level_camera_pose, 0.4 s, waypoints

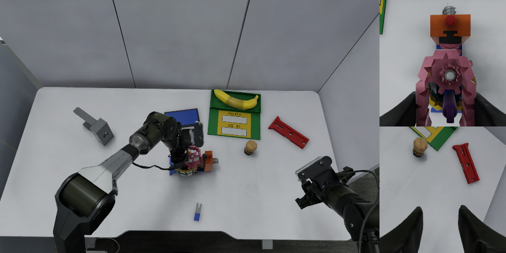R 328 685 211, -2 79 61, 81 -34 48, 34. L 0 829 333, 28 96 3, 3 3 -100, 51. Camera 952, 2 89 46, 100 -2 0
R582671303498579561581466548034 L500707333528596503503503400051

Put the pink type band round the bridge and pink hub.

L500712332528596501503500400050
